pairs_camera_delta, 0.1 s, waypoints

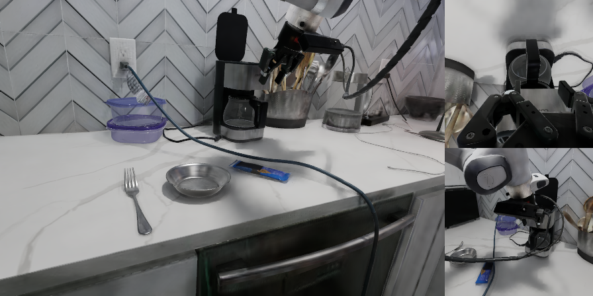R 143 -200 796, -33 68 65, -82 12 -55, 55. Camera 262, 6 -95 -32

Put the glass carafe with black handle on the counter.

position x=+1 y=+20 z=+3 rotation rx=+1.4 ry=-0.6 rz=-0.2 grip=-1
